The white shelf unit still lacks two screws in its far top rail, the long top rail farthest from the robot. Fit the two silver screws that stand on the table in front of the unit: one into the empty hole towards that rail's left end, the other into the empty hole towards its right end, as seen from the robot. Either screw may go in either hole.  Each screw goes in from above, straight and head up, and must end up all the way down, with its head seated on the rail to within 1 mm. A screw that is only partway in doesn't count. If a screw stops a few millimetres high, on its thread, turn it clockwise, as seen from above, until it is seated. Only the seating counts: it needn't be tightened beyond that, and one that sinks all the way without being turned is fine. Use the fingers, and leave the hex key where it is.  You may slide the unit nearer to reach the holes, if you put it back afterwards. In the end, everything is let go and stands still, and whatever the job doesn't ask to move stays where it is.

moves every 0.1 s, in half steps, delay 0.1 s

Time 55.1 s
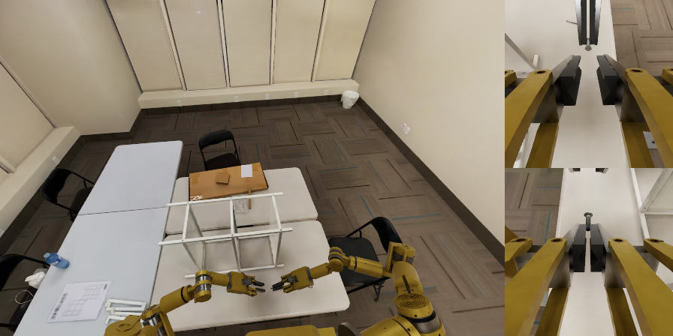C545 R519820336429570495492498600004e654748331 L505814335570571506509500400017e383769298

L519518498
L505504498
hold
hold
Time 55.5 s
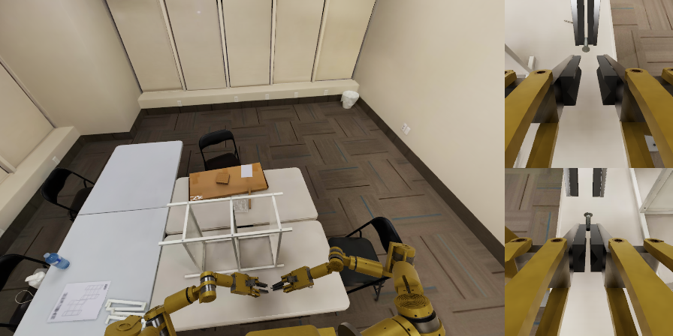C545 R520820336429570495492499600004e654748331 L509818335570571505508499400017e386770298

hold
L509502505
L519504507
L520504506
L520502504
L517502503
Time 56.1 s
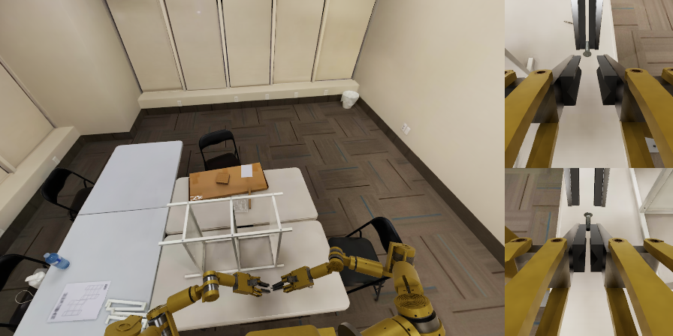C545 R520820336429570495492499600004e654748331 L511819336570571505508499400017e388770298

L516502502
L513504501
L512504501
L506502499
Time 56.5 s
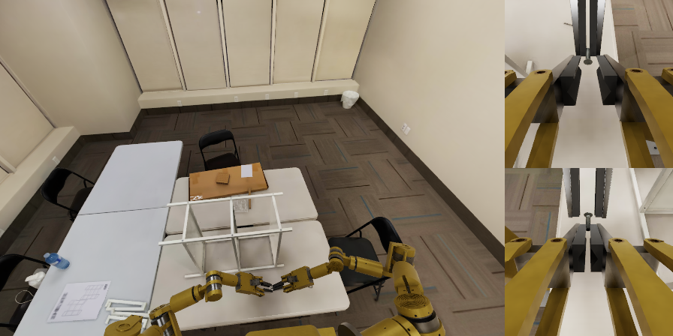C545 R520820336429570495492499600004e654748331 L514820336570571505508499400017e391770299

hold
hold
hold
L500500500500500500482
